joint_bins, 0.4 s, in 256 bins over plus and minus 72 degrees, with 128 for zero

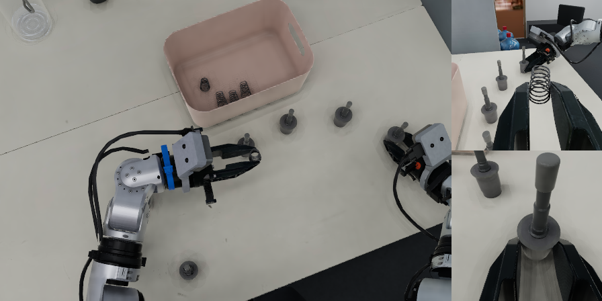R joints -6 -41 -26 38 16 4 53, 286 -370 17, 84 22 -49, 24 -97 -3, 26. L joints -52 13 -24 27 -24 12 -66, 299 -98 156, -12 -99 -6, -99 12 2, 17. Camera 73 17 954, 29 -10 -95, -32 -95 0

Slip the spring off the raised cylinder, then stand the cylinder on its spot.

128 129 128 128 128 128 127 167 128 128 128 128 128 128 128 6
